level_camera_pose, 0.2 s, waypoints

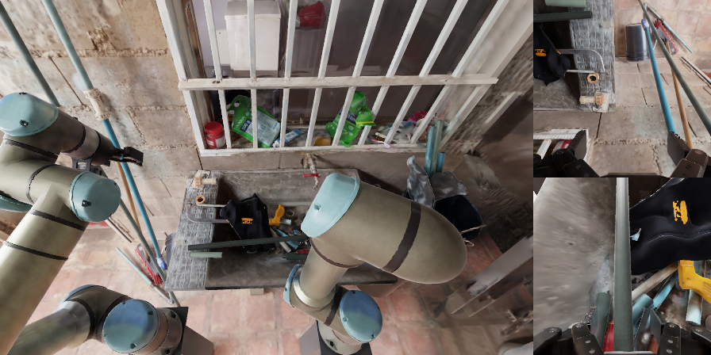R 157 922 452, -52 85 -6, -11 0 99, 61. L -409 511 481, -2 88 48, -100 0 -4, 87. Camera 1223, 1 77 64, 100 -1 0
R539730363448585494489500599061 L398628370498588548400500496087

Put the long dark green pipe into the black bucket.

R538732363448585494489500599060
